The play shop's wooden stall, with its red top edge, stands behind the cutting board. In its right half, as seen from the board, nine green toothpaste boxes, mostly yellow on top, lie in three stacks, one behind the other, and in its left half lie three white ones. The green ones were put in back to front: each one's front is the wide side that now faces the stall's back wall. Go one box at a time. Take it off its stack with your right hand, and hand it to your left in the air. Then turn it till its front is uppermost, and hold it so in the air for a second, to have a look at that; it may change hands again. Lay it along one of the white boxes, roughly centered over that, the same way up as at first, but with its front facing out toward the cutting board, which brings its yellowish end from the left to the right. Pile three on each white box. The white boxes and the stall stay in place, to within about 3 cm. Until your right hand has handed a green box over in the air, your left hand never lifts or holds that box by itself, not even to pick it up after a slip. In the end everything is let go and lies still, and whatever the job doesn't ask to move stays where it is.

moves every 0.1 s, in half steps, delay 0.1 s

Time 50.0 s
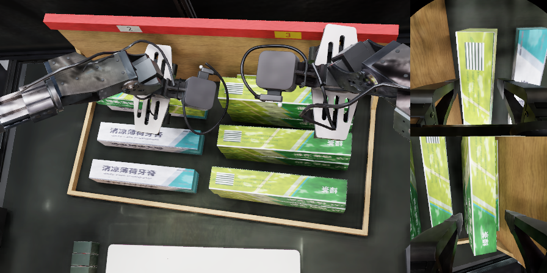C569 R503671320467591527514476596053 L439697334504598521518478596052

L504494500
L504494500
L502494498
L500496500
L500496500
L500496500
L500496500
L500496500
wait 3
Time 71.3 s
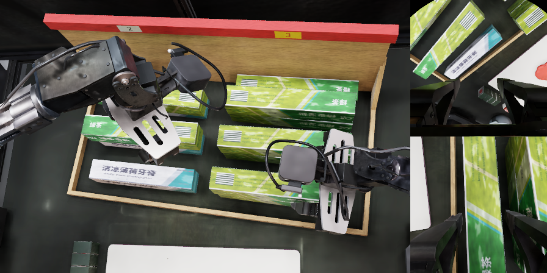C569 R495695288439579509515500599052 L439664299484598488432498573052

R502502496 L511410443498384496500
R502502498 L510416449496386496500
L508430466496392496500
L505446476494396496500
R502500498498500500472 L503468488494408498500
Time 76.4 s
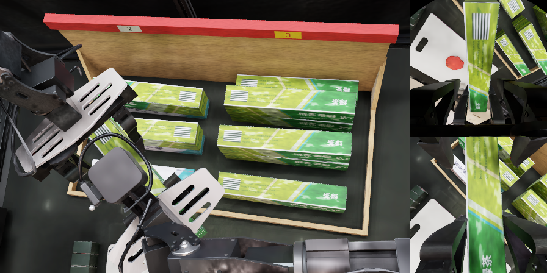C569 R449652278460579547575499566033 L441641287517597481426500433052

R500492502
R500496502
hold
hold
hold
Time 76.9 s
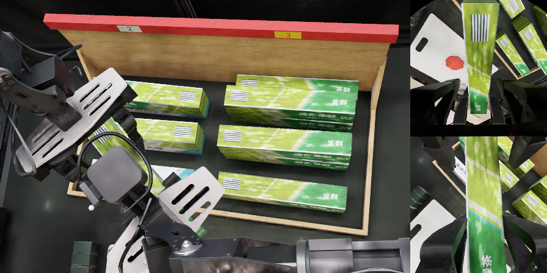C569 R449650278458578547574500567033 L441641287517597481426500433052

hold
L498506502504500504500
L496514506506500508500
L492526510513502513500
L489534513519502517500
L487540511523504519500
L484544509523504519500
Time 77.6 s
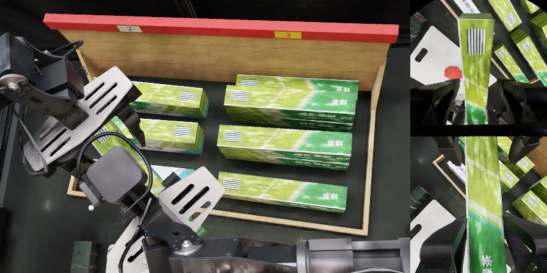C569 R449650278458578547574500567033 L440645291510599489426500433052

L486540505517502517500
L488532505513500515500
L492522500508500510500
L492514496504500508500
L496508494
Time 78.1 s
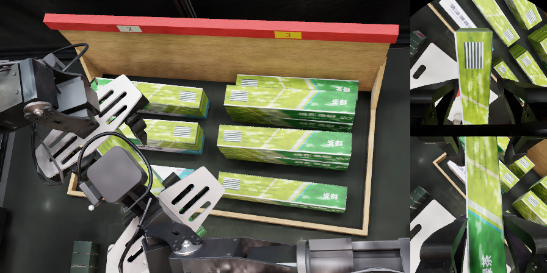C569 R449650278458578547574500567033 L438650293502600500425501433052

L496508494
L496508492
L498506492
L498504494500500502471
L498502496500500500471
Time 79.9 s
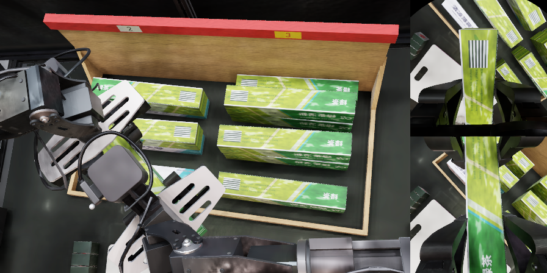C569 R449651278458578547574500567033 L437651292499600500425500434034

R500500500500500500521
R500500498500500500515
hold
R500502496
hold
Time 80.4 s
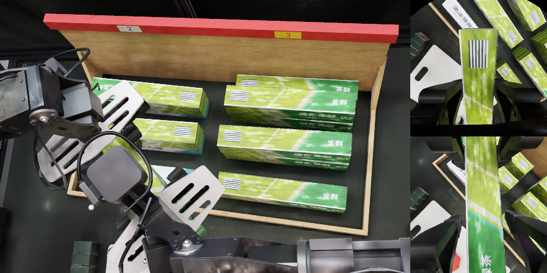C569 R449650279458578547574499567052 L437651292499600500425499434034

hold
R502490496
R506476494
R514458491
R524444493
R534454502500496502500 L500500500500506498490
R541466514500492504500 L500500500500510498490
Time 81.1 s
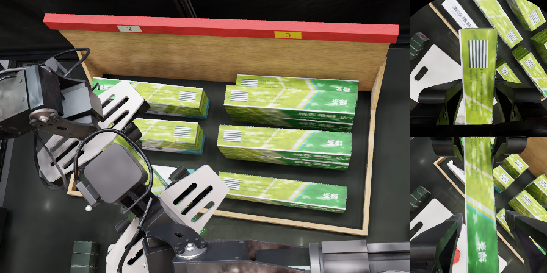C569 R452643277458578547574499567052 L438651292499600500425500434034

R552496532502486504500 L500498500500522498490
R558516549502482504500 L498496498502534498490
R567530563502478506500 L502492500507546488490
R571536567502476506500 L504488500511552477490
R575538568502474508500 L506480498516560461490
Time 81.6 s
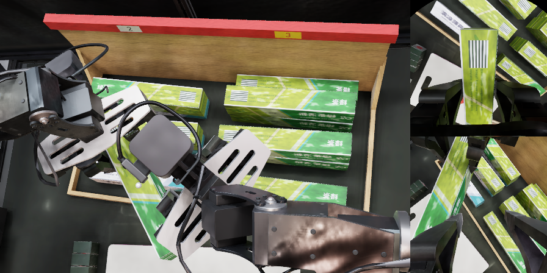C569 R463641284447574541562501578052 L439652292504600502411505454033

R577540566502472510500 L506472498517564447490
R575540564501472512500 L508468500513562431490
R573542565498472510500 L510468500506560422490
R565540559496474510500 L510470508498552414490
R561536553493476512500 L510472508490544408490
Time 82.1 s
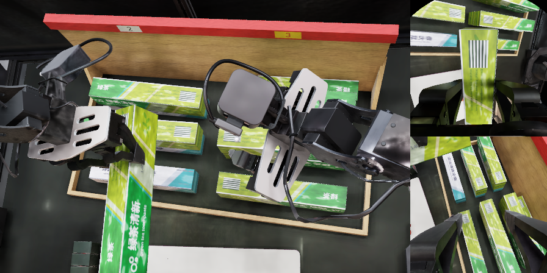C569 R480647299433569529537497593052 L442647290549587497413549506033

R550532544491480512500 L508476504480530415490
R529524525488492511500 L504480506481512441490
R523524519488490509500 L504478504477508443490
R510522510490492504500 L504482500482506457490
R515524513490494504500 L502484504478500451490
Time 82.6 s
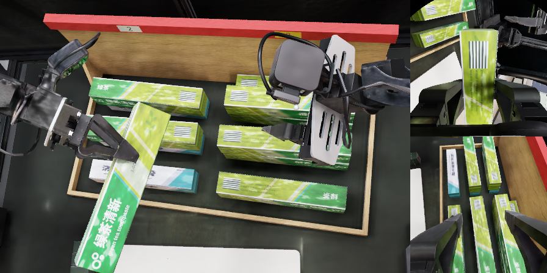C569 R489649307425563519522497597052 L444643290583551475453586518033

R510522510492490504500 L502484506473498441490
R508520508492490502500 L502490506473496441490
R506518508492496502500 L500498510472494449490
R500512504492498502500 L500504508476496465490
R500510504494500502500 L498506508481496477490
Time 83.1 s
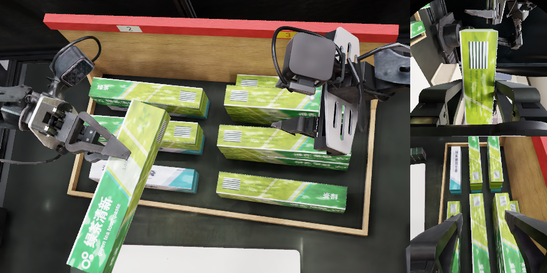C569 R491651308423562513514498599052 L445639289594510469491599507033

R498510504494502500500 L496508510487496489490
R500510504494504500500 L496510510492496496490
R500508502 L496510508
R500506502 L496510508
R500504502 L496512508
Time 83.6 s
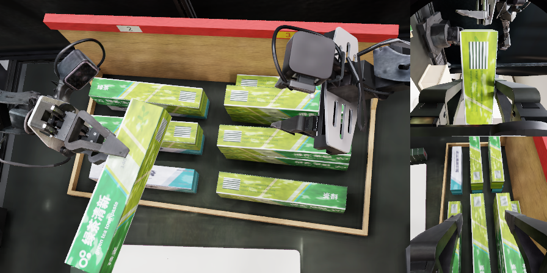C569 R490652308423562512514499599053 L445639290595502469499600501033

R500504500 L496508506
L498504504
hold
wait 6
L498502500502504504490
L498502502504510508490
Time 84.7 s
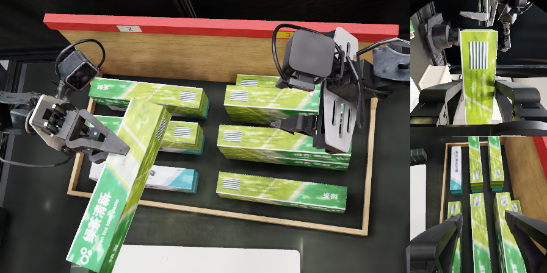C569 R490652308423562512515500599053 L445640290595502469498600500033

L496502502509520520490
L494496508513528527490
R500502498 L490508510524540537490
R502504500 L489524513532548544490
R506516498500498496500 L485544513544558550490
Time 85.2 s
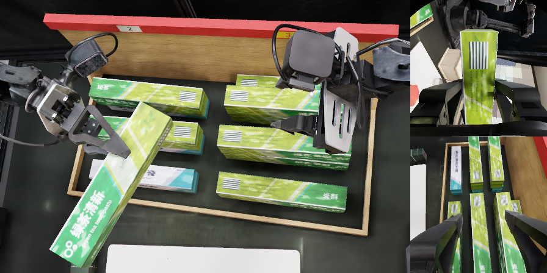C569 R490652308423562512515501599053 L443643290584524452478597510033

R508526498500498494500 L483556515553564552490
R512546497500498490500 L481572517563568551490
R516556497499498486500 L481580515568572547490
R520568497499498484500 L485584511574572538490
R522574495499496482500 L487586513576572532490
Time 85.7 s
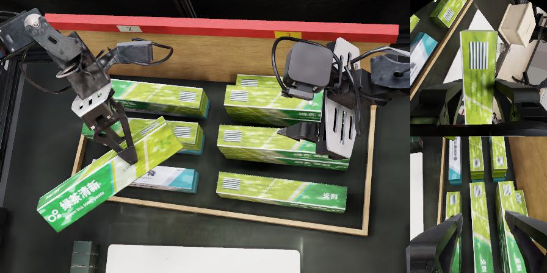C569 R493661308427567510515501599053 L438660294536572441462569562033

R522576495499496482500 L491584514577568522490
R522576493497496482500 L495578516575564514490
R520566493499496484500 L499568516568556505490
R516558493499496486500 L501562516562550499490
R512542495500496490500 L501554512548540496490
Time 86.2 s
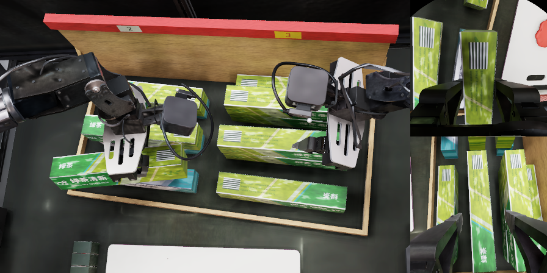C569 R497676307436576508514501599053 L435680296500598478496522597033

R508530496500496492500 L502540510540532492490
R504516496 L504524508526518493490
R500508496 L506512506518510491490
R500502494 L506508506510504492490
R500502494 L508512504508502492490
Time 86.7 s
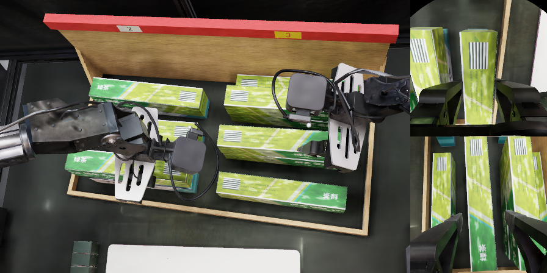C569 R499681307439579507514501599053 L434692297498600497513503599033

R498502494 L508512504506502494490
R498500494 L508518504506502496490
R498500496 L506518502504502496490
L506516502504502496490
L506508502
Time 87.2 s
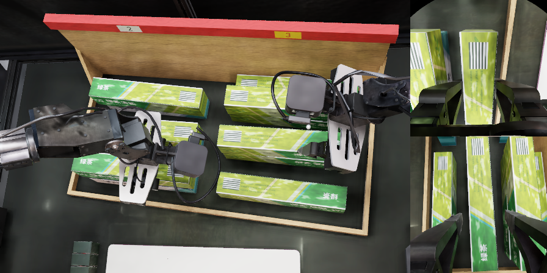C569 R499682307439579507513501599053 L434696297500600498513502599033

L504504502
L504502500504502498520
L504500502504502498520
L504498502504502498514
L504498502
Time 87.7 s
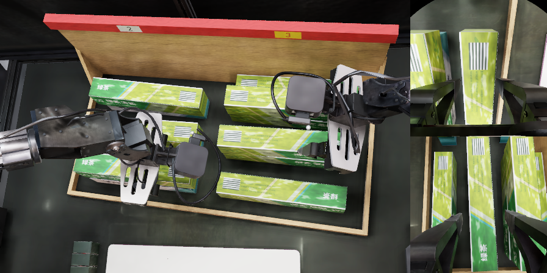C569 R498682307439579507513501599053 L435697298500600499514501599051

L504498502
hold
L502496498
L502496500
hold
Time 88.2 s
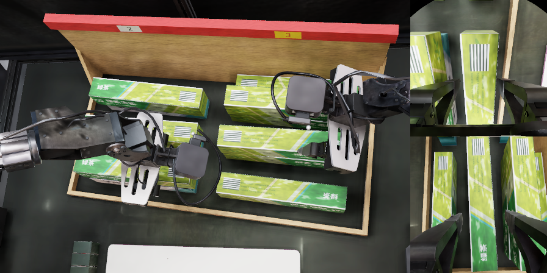C569 R498681307439579507513501599053 L435698298501600500514500599052

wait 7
R500504498 L502488500
R500510498 L502480500
R500522496 L502458500
R502534496 L508434502
R502544496 L510416502502492496500
R502548496 L512410497502484496500
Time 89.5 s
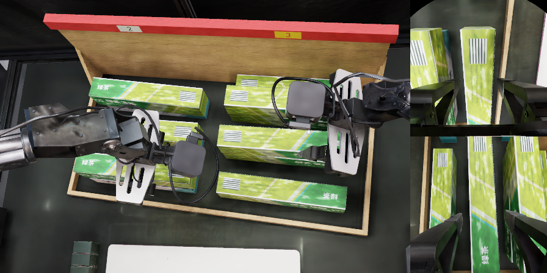C569 R498685306439579507512500599053 L434692298499600499514501599052

R502548498 L514410491502466496500
R500544498 L515414487502454496500
R500534498 L517410483502436496500
R502526498 L519406479504422496500
R502514498 L521400477504406496500
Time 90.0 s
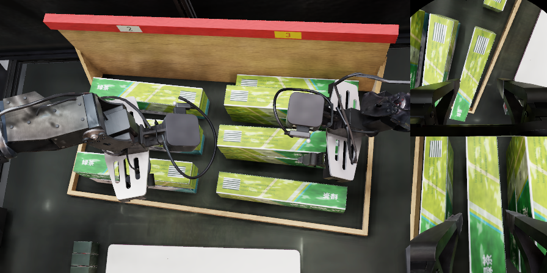C569 R498694306439579507512500599053 L436676295499600500477500597052

R502510496 L521396475504398496500
R502506498 L519396477502390496500
R502506498 L517398477500386496500
R502504496 L515410479494384494500
R504506496 L513422481490384494500
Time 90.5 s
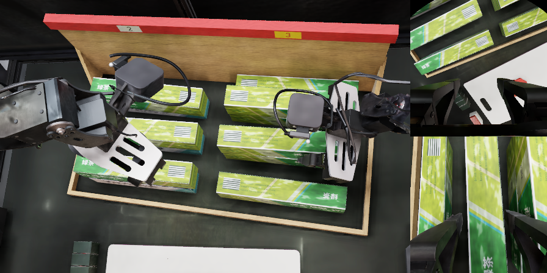C569 R498695306439579507513501599053 L439654290501600500410501544052

R502504498 L511436487482388495500
L510448492478394495500
R500500500500500500472 L508466500476406495500
R500500500500500500472 L504476506474414495500
R500500500500500500482 L502482506478432493500
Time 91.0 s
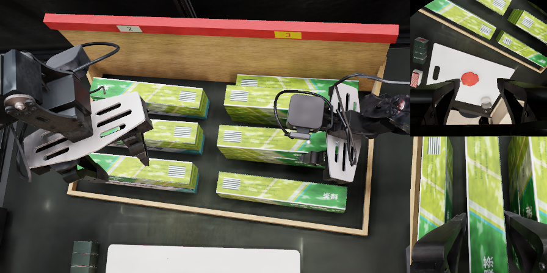C569 R498695306439579507513501599039 L441643286509599489408504461052

R500500500500500500490 L498488504480446495500
R500498502500500500491 L498496502486468497500
R500498500500500502491 L496498502490482500500
R500500500500500500491 L496500502496492500500
L496500504
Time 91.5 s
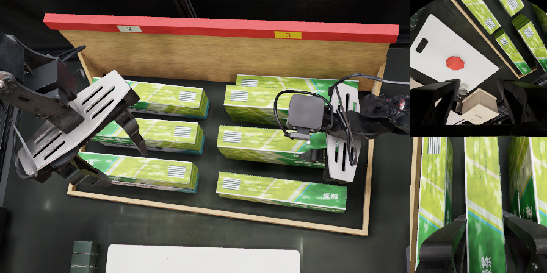C569 R498695306439579507512501599034 L442641286517597482425501434052

L496500504
L494500504
L496500504
hold
hold
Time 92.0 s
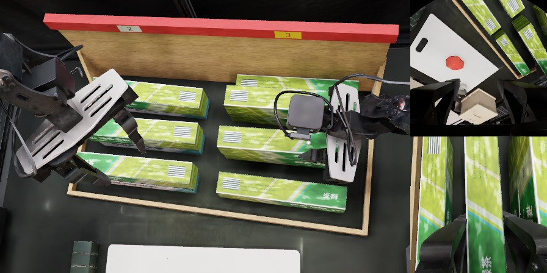C569 R498695306439579507512501599034 L441641287517597482425500433052

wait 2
R500482500
R500466500
R490428498502502502490
R478392499504506502490
R455362484506512502490
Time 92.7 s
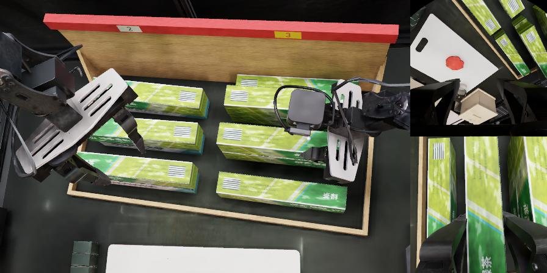C569 R499688305440580507516504599034 L441641287517597482426500433052

R439346475508516502490
R416348462512524501490
R404354457512530503490
R390382451514532503490
R381408450514536503490
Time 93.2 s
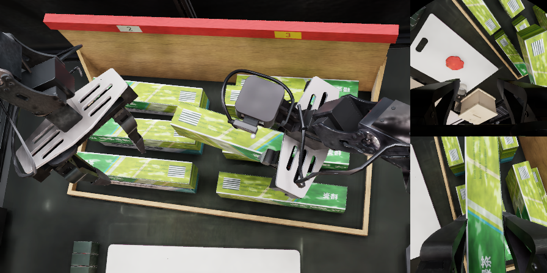C569 R484660296444581519538505592033 L441641287517597482426500433052

R379444448514538503490
R379462448514536503490
R390474453514532503490
R398474459512530503490
R418476470510524504490
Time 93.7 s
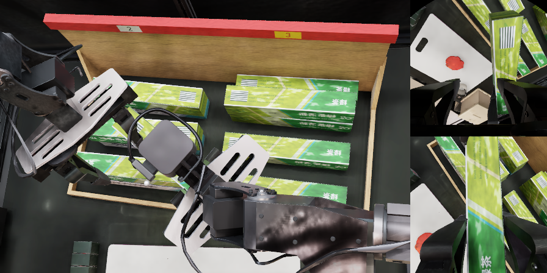C569 R460653283455580539566501575033 L441641287517597482426500433052

R433476475508518504490
R457478488506512506490
R472476495506504506490
R484476501504500506490
R488478503504500506490
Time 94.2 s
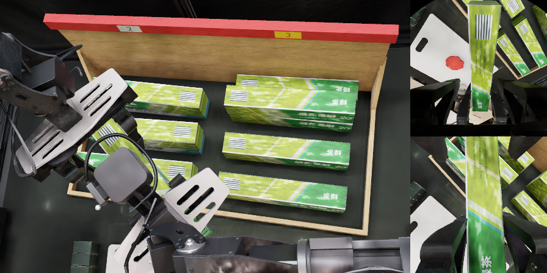C569 R450653278461580546575499567033 L441641287517597482426500433052

R490478500504498506490
R492480502504498506490
R490480500504498506490
R490478500504498506490
R492482498
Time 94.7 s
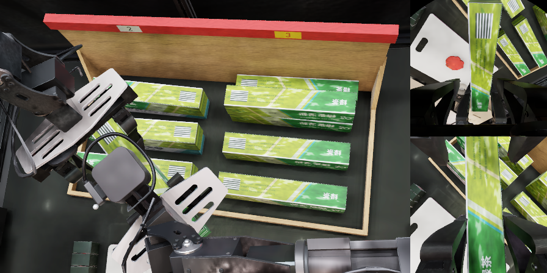C569 R450652278460579547575498566033 L441641287517597482426500433052

R496488500
R498492502
R498492500
R500494500
hold
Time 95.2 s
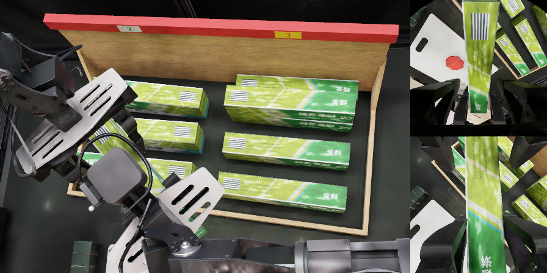C569 R449651278459578547575499567033 L441641287517597482426500433052

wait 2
L496506504502500504500
L496514506506502506500
L493526512513502511500
L491540514519504517500
L489552513521504523500
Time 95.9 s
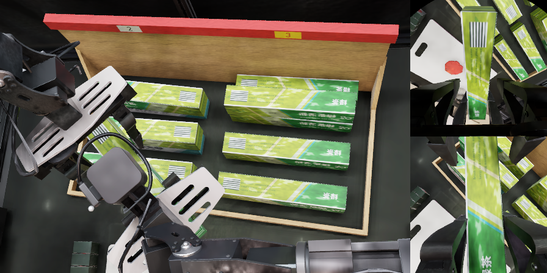C569 R449650278459578547574499567033 L440642289514598486426501433052

L489560513523504525500
L490554510519502521500
L492542508513502517500
L498528504506500510500
L500524502502500508500
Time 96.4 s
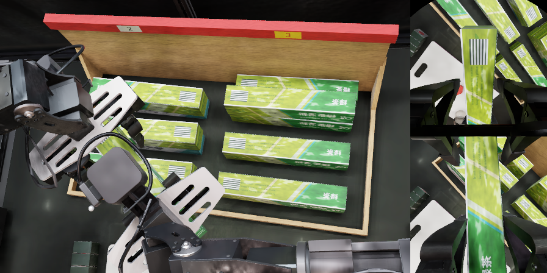C569 R449650278459578547575499567033 L438648292503600499425502434052

L502520500502500506500
L502518498
L502518498
L504516498
L502512500500502504471
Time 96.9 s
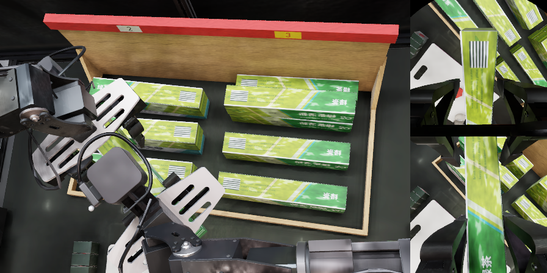C569 R449650278459578547575499567033 L437650292501600501425501434052

L502508500500502502471
L500504500500500500483
L500502500500500500490
L500502500500500500491
L500502500500500500491
